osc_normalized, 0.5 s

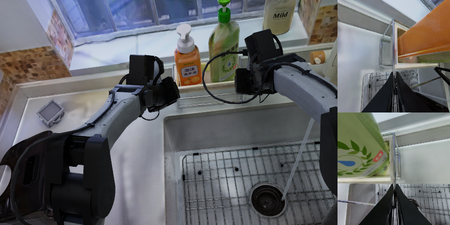R 561 -125 102, 56 17 -81, -1 -98 -21, 7. L 559 81 104, 57 -40 -72, 0 -87 49, 7. Camera -3 6 772, 59 11 -80, -2 -99 -16

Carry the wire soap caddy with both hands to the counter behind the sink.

[-0.073, 0.016, -0.198, 0.008, 0.139, 0.018, 1.00, -0.078, 0.006, -0.169, 0.023, 0.143, 0.019, 1.00]
